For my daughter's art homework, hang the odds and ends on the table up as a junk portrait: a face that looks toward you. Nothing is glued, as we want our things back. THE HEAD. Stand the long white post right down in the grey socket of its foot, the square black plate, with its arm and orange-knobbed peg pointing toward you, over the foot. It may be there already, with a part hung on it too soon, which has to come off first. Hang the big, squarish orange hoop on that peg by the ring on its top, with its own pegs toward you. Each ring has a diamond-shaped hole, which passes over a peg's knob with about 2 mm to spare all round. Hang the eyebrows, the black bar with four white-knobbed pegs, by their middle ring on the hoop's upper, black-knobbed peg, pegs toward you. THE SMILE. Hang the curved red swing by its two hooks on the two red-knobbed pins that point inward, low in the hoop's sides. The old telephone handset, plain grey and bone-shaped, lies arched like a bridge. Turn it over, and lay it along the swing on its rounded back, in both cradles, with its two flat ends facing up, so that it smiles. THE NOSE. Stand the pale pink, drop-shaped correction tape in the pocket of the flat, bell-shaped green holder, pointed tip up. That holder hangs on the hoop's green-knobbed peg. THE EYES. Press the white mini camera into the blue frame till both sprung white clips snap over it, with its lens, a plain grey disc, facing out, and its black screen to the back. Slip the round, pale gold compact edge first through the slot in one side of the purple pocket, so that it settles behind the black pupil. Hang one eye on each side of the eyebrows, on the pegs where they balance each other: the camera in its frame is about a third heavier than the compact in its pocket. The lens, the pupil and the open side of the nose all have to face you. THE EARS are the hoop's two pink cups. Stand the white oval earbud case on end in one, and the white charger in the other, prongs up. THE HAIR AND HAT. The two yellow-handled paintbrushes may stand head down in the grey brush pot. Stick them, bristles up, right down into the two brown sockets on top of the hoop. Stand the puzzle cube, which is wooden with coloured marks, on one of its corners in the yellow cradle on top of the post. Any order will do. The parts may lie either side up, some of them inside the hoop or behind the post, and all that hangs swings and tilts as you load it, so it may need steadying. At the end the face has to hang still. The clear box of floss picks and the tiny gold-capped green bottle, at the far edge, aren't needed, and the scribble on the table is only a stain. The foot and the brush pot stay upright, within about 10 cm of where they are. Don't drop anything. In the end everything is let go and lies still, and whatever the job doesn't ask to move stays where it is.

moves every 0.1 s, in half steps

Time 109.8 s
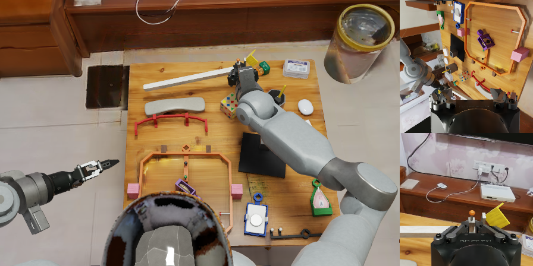C564 R527792454493551586598488516012e589735322 L441758352565557550435576498077e351680239

R523430489519486487490 L559532523510514503500
R522432485516486486490 L559532523510512503500
R522430483518486486490e546480470 L558532525510512503500
R520432481518486486490e542484468 L559532523508512503500
R519440475516486484490 L556532525510512503500
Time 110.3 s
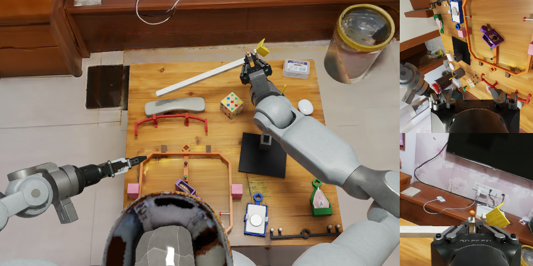C564 R534773450488537592592470525012e603728314 L459766360570553548434573515077e347685266

R519440475516486484490 L556534525510512503500
R517438476516488484490 L556534525510512503500
R519440475516488484490 L556534525510512503500
R516444472516486484490 L554534525510512503500
R518448471516488484490e533478461 L554534527510512503500e521544570
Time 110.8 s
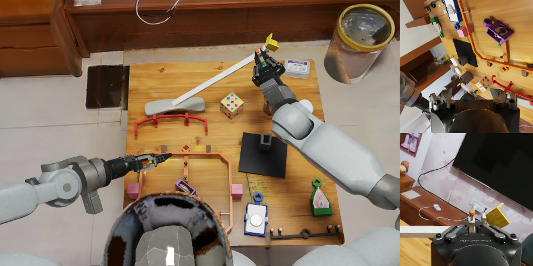C564 R539760444482527595584454529012e612721307 L472773366574550545435570529077e349691287

R516450472516488484490e531482462 L556534527511512505500e524548563
R516456468516486486490 L554532531513510504500
R520460467516488484490 L556530531512510502500
R522466467516488484490 L554532531510512503500
R515464464516486484490 L554532531510512503500
